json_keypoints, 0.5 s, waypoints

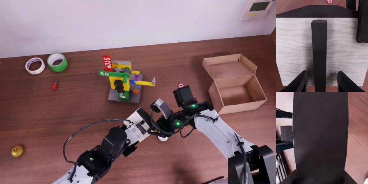R 249 -62 127, 0 76 -65, 61 -51 -60, 36. L 251 13 122, 61 -51 -60, -76 -58 -28, 34. Camera -1 1 919, 47 -3 -88, -9 -100 -2
{"right": {"points": [249.2, -153.3, 204.8, 232.3, -47.5, 143.9, 266.2, -76.2, 110.2]}, "left": {"points": [177.5, 74.1, 194.2, 230.2, -3.1, 114.2, 271.8, 28.5, 129.5]}}

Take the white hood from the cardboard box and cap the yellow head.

{"right": {"points": [249.2, -153.4, 204.6, 243.1, -56.9, 132.8, 255.3, -67.2, 120.7]}, "left": {"points": [179.5, 74.5, 196.4, 233.1, -2.6, 116.9, 274.2, 29.0, 132.5]}}
